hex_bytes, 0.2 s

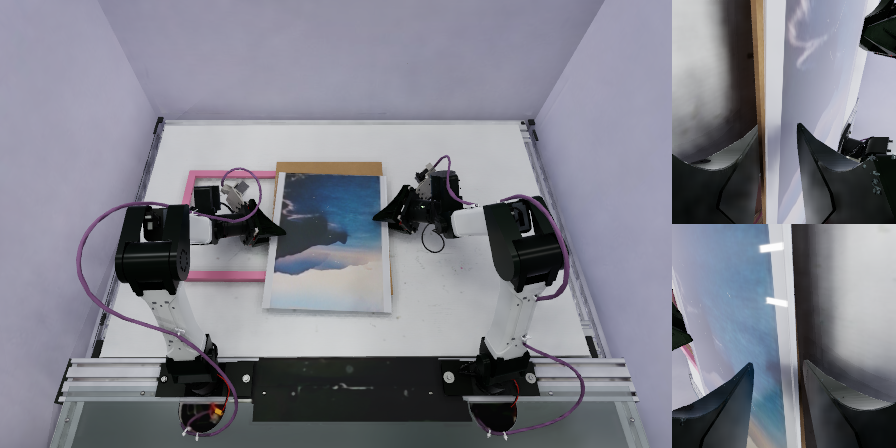R 122 905 549, -72 53 45, 57 82 -5, 36. L -145 906 508, 81 45 38, 47 -88 2, 24. Camera 934, 0 86 51, 100 0 0

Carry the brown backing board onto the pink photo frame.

7F880C80D8037F7813B787FD82080380C80380ADB9
